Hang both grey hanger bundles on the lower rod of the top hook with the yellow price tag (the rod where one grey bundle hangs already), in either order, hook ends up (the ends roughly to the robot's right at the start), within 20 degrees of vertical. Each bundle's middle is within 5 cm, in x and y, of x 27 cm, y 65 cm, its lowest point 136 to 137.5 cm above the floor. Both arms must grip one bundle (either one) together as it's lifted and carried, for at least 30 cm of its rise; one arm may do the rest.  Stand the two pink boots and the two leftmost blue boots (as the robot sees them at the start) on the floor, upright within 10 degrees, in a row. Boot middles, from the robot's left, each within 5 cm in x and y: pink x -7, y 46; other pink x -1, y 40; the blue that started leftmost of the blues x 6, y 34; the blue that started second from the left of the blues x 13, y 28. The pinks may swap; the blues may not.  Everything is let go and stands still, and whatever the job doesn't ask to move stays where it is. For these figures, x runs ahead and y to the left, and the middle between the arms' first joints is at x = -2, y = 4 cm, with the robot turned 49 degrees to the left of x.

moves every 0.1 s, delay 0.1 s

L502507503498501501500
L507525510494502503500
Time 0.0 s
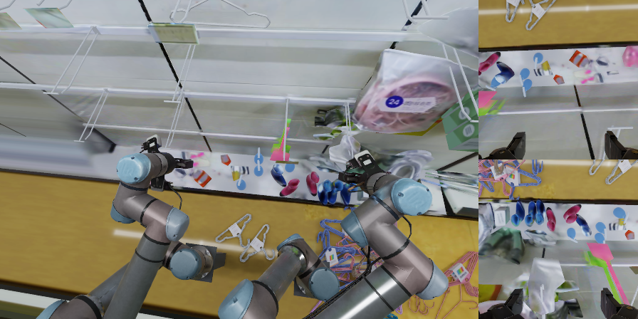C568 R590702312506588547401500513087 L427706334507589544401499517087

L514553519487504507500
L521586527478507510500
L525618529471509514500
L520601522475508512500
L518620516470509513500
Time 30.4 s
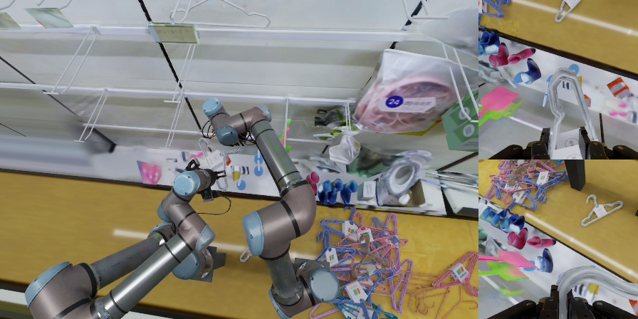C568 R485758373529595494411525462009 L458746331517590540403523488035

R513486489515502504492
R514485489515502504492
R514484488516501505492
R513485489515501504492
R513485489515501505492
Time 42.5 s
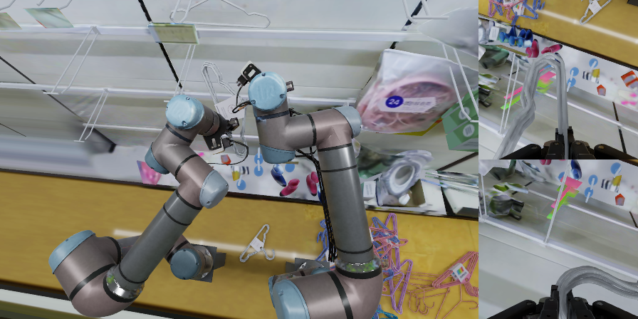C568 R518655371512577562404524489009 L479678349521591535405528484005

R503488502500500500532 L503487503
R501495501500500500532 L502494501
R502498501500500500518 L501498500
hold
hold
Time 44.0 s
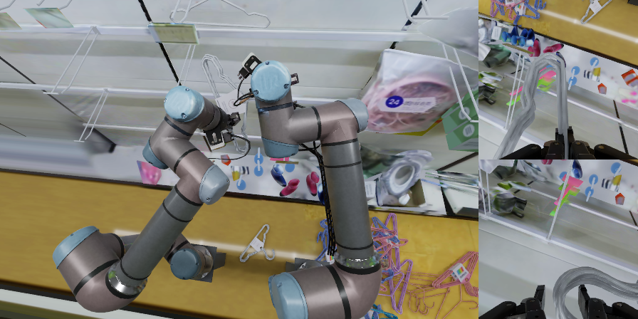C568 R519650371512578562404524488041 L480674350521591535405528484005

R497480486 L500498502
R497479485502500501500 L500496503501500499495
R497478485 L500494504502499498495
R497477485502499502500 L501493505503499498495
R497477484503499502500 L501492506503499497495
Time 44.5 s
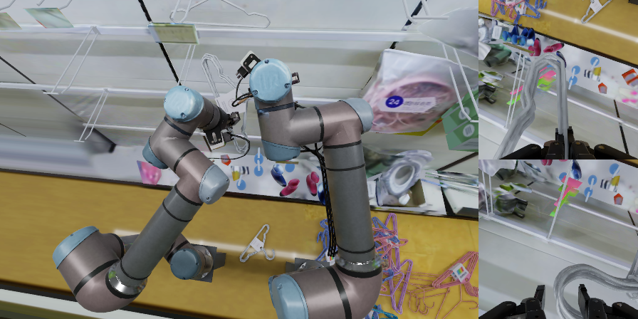C568 R518645367511577563403524489041 L480673351522591536406529484005

R497476484503499502500 L501492506503499497495
R498477485503499502500 L500493506503499497495
R498465482507497505500 L502484514508497494495
R498452478512495508500 L504473523513495490495
R498440475517493511500 L505463531517493486495
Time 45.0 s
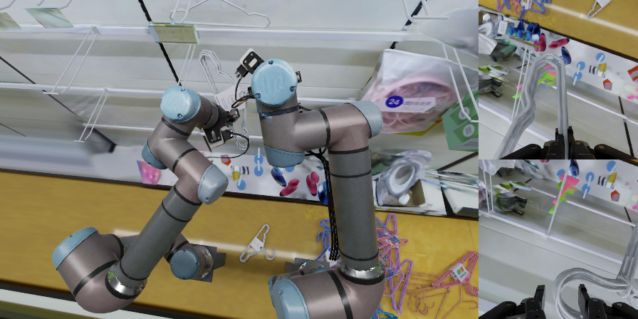C568 R517638363509575565403522488041 L481670353524588540407533484005

R499432473522491514500 L506456537521491483495
R499429472524490515500 L506451541522490481495
R499427471525490515500 L506449543523490480495
R499426470526490515500 L505448543524490479495
R499426470526490514500 L505447543524490479495
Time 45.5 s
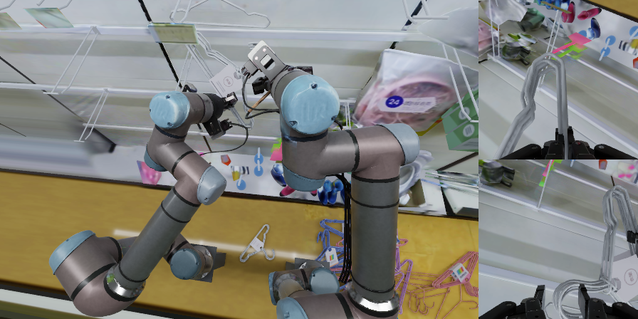C568 R517619356493560580402511483041 L483658364534573559416552485005

R499426469526490514500 L504447543524490479495
R499426468527490513500 L504447543524490479495
R499426466527489513500 L503448543523490479495
R499426465527489513500 L501447543523490479495
R499427464527489512500 L499446541523490479495
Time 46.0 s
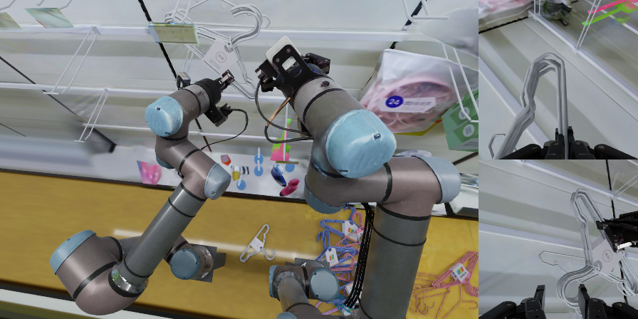C568 R517595347475531592404502473041 L485640378541544580432573494005

R499427463527489512500 L497444539523490479495
R499436466524491510500 L495450533520491482495
R499445470521492508500 L495456527517493485495
R499462478514494505500 L495468518511495490495
R499476485509496503500 L497479511507497493495
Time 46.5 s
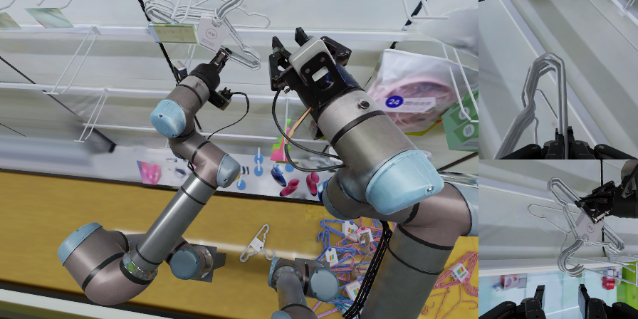C568 R516577338465506593406500465041 L484627388539521590447584504005

R499487491505498502500 L498488506504498496495
R499493495 L499494503
R500497497 L499496502
R500498498 L500498501
hold
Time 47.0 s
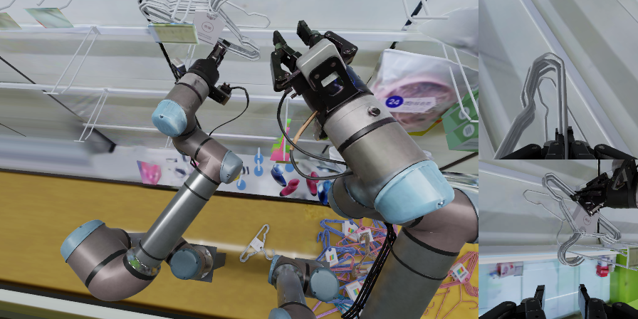C568 R516573335463500593407500463041 L483623390538515591451587507005

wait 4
L498502501
L496503502
L491506505499501501495
L487508507
L484511509499502501495
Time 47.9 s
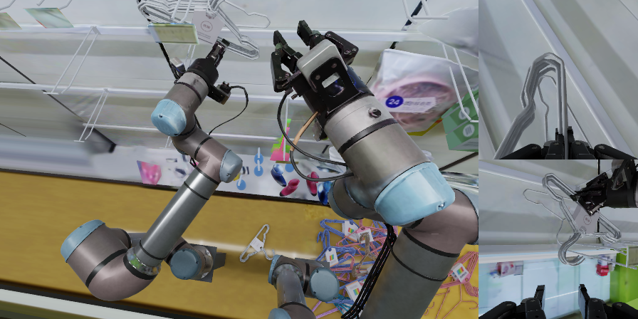C568 R516572335463500593407500463041 L482623391538514591451587507005

L483512510
L486510508
L488511509499502498495
L491511509498501496495
L498512510498501491495
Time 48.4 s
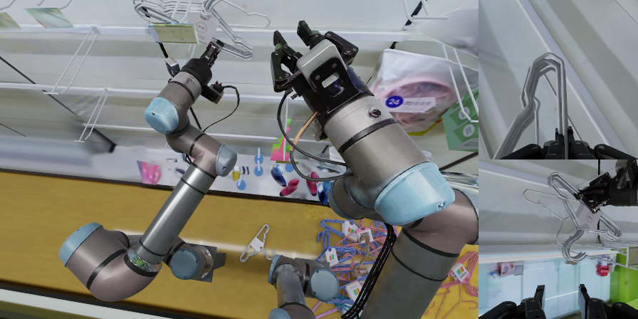C568 R516573335463500593407500463041 L478625393540515591451587507005

L503512510497501487495
L505510509498501488495
L509508508498500487495
L510506507498500486495
L512506506498500486495
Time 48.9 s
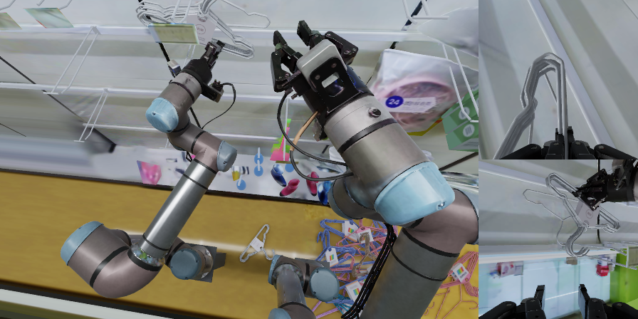C568 R516573335463500593407500463041 L479628396542512590462592505005

L510505505498500488495
L511504504498500488495
L510503504498500488495
L510502503498500488495
L510501503498500489495
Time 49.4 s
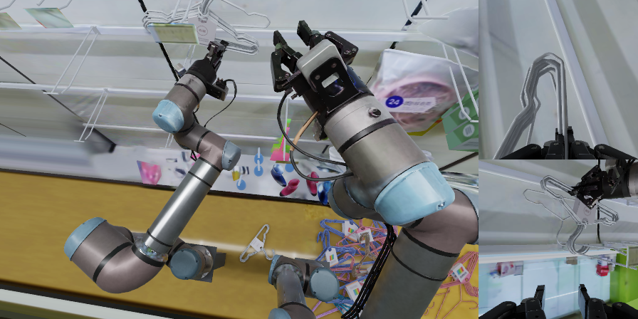C568 R516573335463500593407500463041 L482629397543508590474596504005

L509501503498500489495
L509501503499500490495
L508501503499500491495
L507502503499500492495
L506502502499500493495
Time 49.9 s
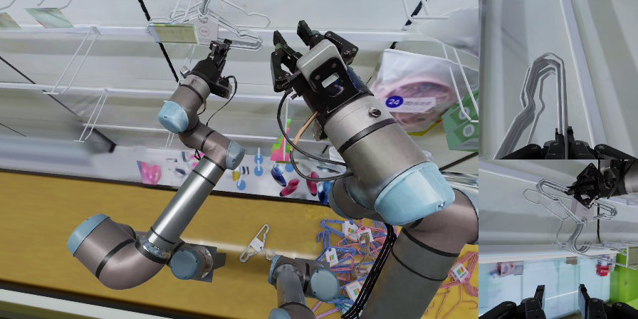C568 R516573335463500593407500463041 L485628398544505590485599502005

L506502502499500493495
L505502502499500494495
L505502502499500494495
L504502502499500495495
L504503501499500496495
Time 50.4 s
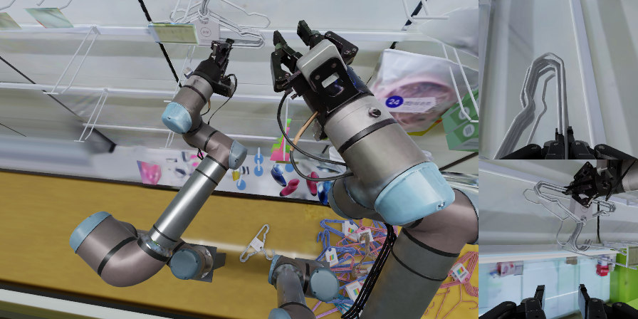C568 R516573335463500593407500463041 L487628399544502590492600501005

L503504501499500497495
L503504501
L502505501499500498495
L502505501500500498495
L502505501
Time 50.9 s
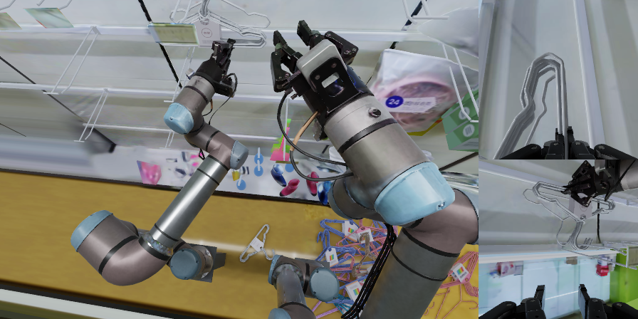C568 R516573335463500593407500463041 L487629399544502590495600501005

L501505501
L501505501
L500505500
L500504500
L500504500
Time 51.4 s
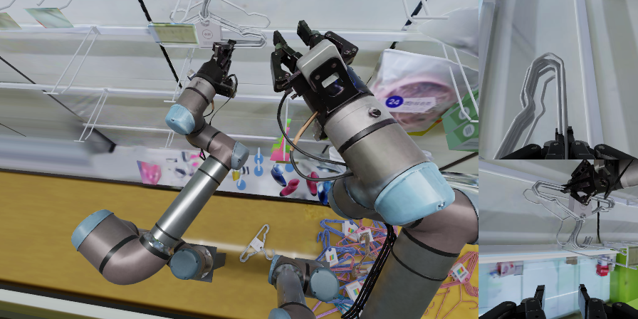C568 R516573335463500593407500463041 L488630399544501590496600501005

L500503500
L500502500
hold
hold
hold
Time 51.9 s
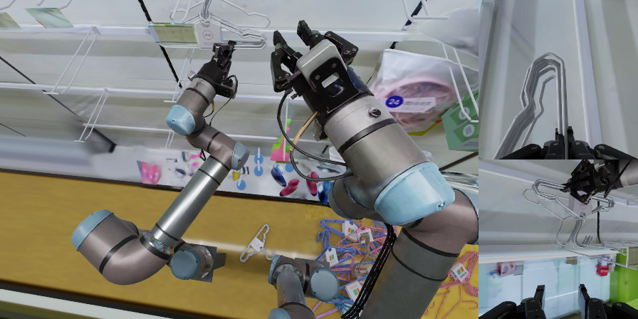C568 R516573335463500593407500463041 L488631399544501590496600501005

hold
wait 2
L500500500500500500530
L500500500500500499530
L500500500500500499530
L500499500500500499530
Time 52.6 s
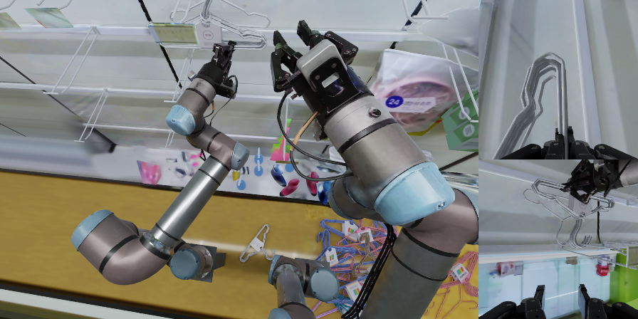C568 R516573335463500593407500463041 L488631399544501590496600501020

L500499500500500500515
hold
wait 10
L501499480
L501499443
L500501425
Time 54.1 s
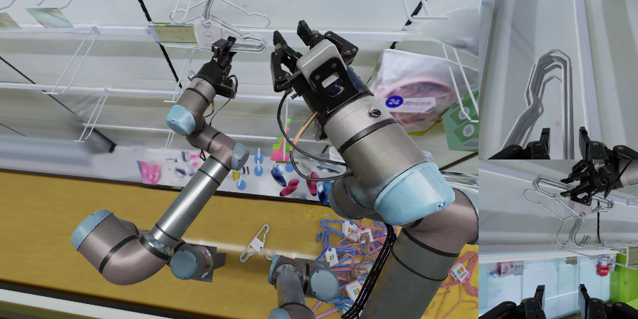C568 R516573335463500593407500463041 L488630397544501590496600501035

L499502434
L498503453
L498503473
L499502487
L500502494
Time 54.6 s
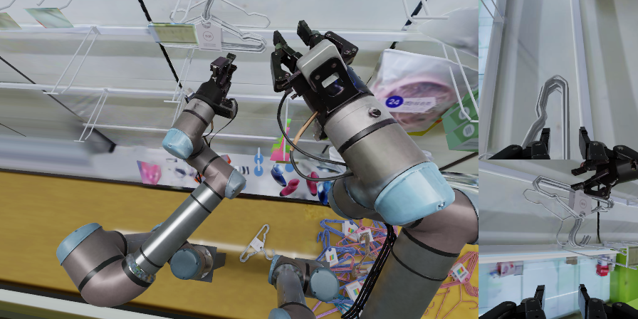C568 R516573335463500593407500463041 L487630381544501590496600501035

L500501498
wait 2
L500500502
L500500502
L500500502
hold
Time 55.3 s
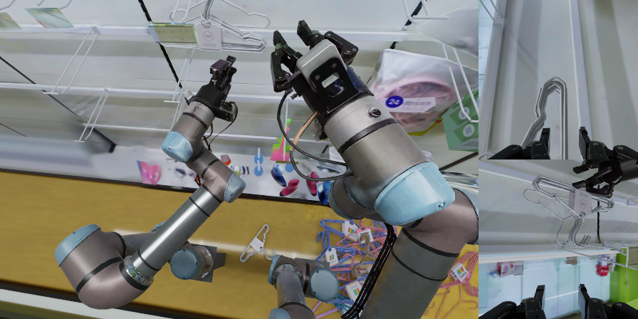C568 R516573335463500593407500463041 L487631380544501590496600500035

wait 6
L510522506497501504500
L535583521491505515500
L563674533482510530500
L559665531483510528500
L545634522486508523500
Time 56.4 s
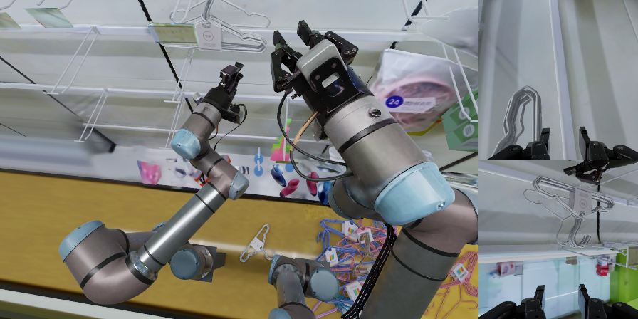C568 R516573335463500593407500463041 L497654386547515587482598493035

L547696513480513532500
L534657507484510525500
L526628503486508520500
L523701486478514531500
L516664485482512525500
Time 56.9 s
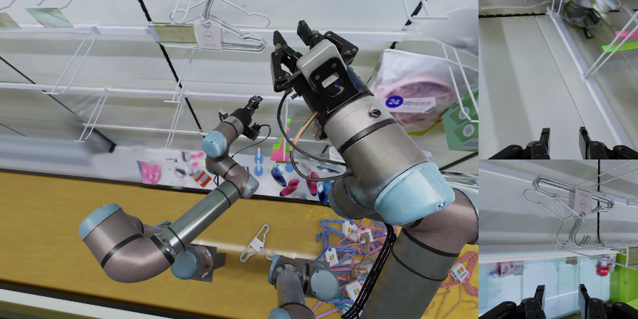C568 R516573335463500593407500463041 L508695389548539578458589482035

L511635485485510521500
L498699458476516530500
L495659463480513524500
L494629467484511519500
L475676437476516527500
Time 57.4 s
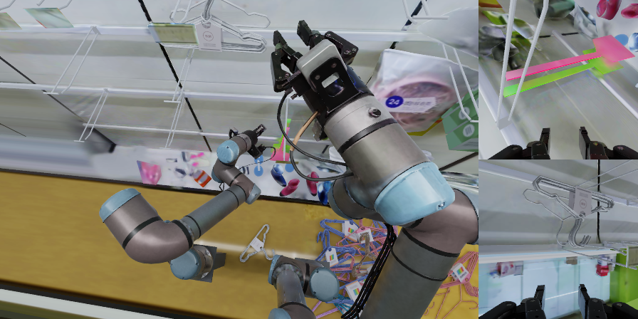C568 R516573335463500593407500463041 L511746382544565562434570473035

L477638447480513521500
L480610455484510517500
L462638430478514522500
L468606443483511517500
L453625422478514520500
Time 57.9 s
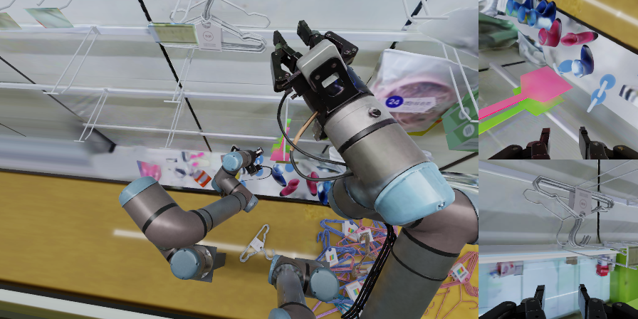C568 R516573335463500593407500463041 L503790365533586540416546472035

L462593438483511515500
L463580442484509513500
L474552459489506509500
L483533473493504506500
L490518484496502503500
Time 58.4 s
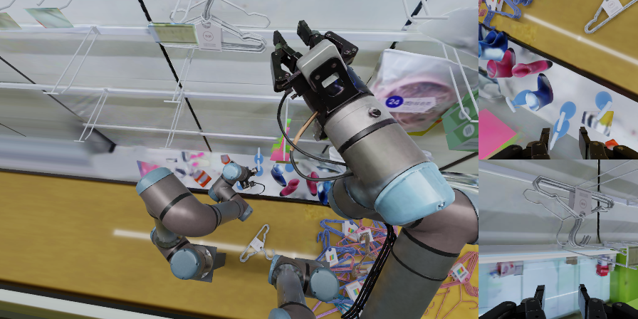C568 R516573335463500593407500463041 L493814349523594523408529474035

L494510492498501502500
L497505495
L498503498
L499502498
hold
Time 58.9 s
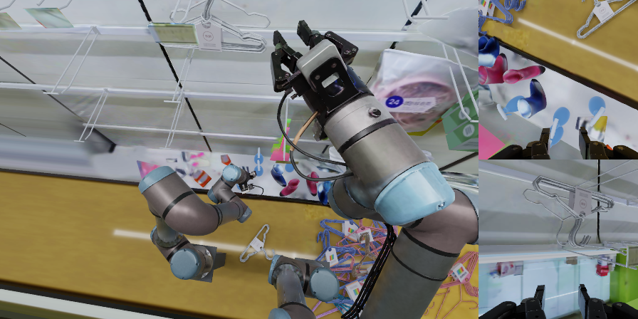C568 R516573335463500593407500463041 L491816347522595521407527475035

hold
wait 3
L501505500499501500500
L503520496496504501500
L506542489492509503500
L508568480487514505500
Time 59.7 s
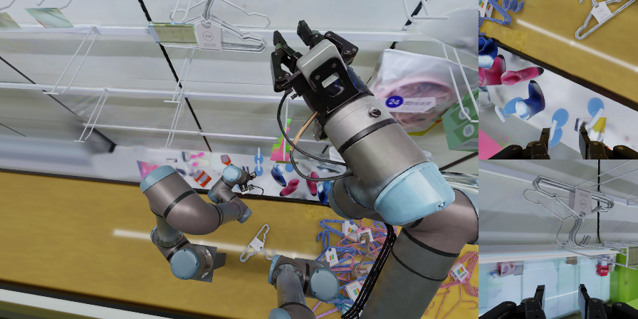C568 R516573335463500593407500463041 L492819346521596519406526476035

L507593469482519506500
L504613458478522507500
L498626447475524506500
L497600456480519505500
L492601450479518503500
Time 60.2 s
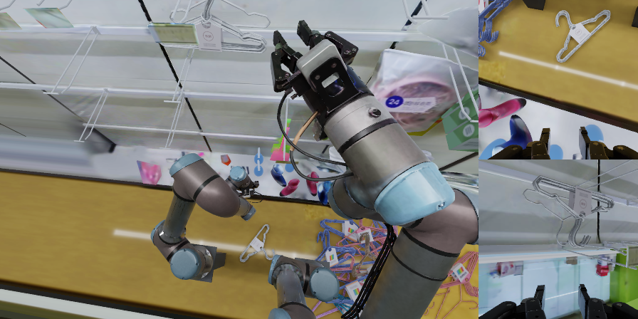C568 R516573335463500593407500463041 L493846337517599498402516490035

L487598447479517502500
L483597443479517501500
L481588444481515501500
L484569454485512500500
L488546469490508500500
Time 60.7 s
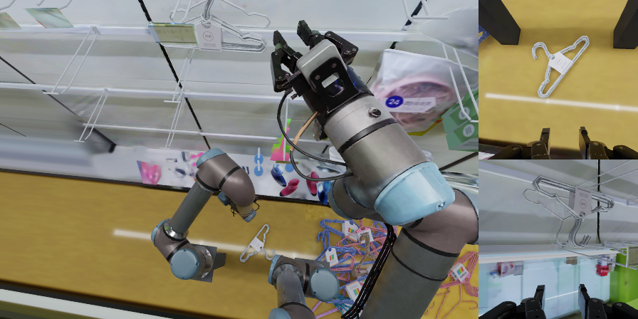C568 R516573335463500593407500463041 L488878320511596473401513506035

L493527481494504500500
L497514490497502500500
L499506496
L500503498
hold
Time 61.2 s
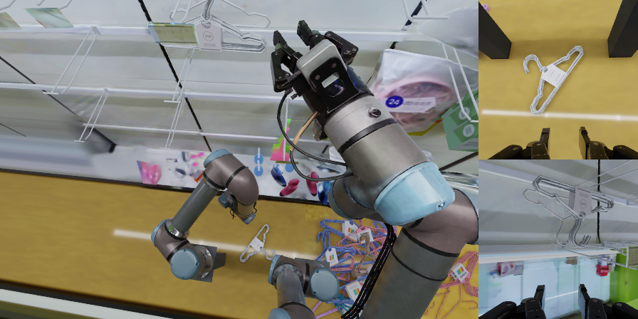C568 R516573335463500593407500463041 L486884315510594468401513509035

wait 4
L505507497499502500500
L515527487498508502500
L529556471495516504500
L540589449493525507500
L543619428491533510500
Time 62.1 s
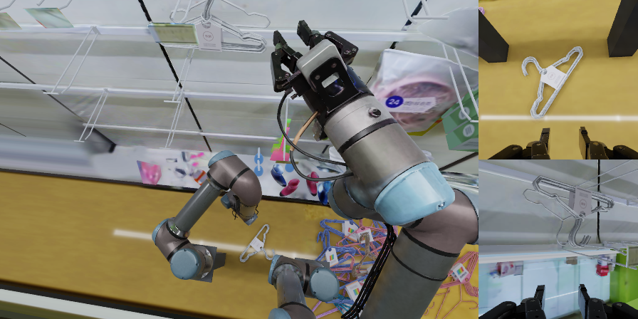C568 R516573335463500593407500463041 L491892311505593465402512517035

L533601437493527509500
L524614424493531511500
L512584443495522508500
L504596432494526509500
L493601427494528510500
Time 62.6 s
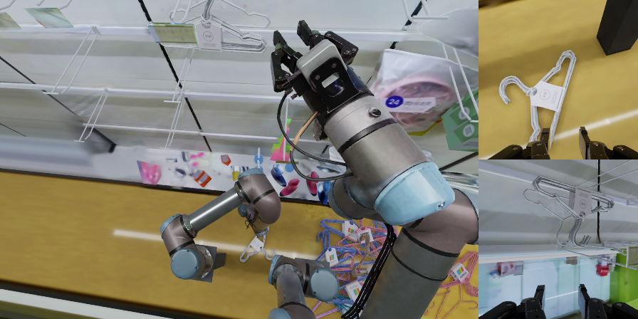C568 R516573335463500593407500463041 L500924291485590459410505544035

L491581441495522508500
L485577443496522508500
L484560456497517506500
L487542469498512505500
L490526481499508503500
